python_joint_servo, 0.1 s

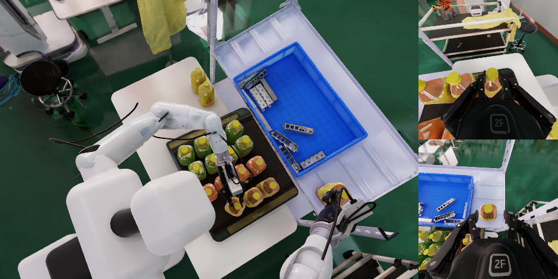R joints 148 -49 -107 81 -94 -59 129, 661 -252 560, 74 8 -66, 12 -99 2, 64. L joints -84 67 71 -56 62 64 -7, 364 -112 243, -8 -81 -58, -99 10 0, 31. Camera 235 -75 1446, 13 24 -96, 89 -46 0
right.servo_j([2.589, -0.861, -1.872, 1.417, -1.646, -1.027, 2.258])
right.gripper.move(0.064)
left.servo_j([-1.461, 1.173, 1.245, -0.971, 1.077, 1.110, -0.119])
left.gripper.move(0.031)

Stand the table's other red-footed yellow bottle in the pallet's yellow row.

right.gripper.move(0.066)
left.servo_j([-1.462, 1.173, 1.241, -0.972, 1.073, 1.110, -0.118])
left.gripper.move(0.000)
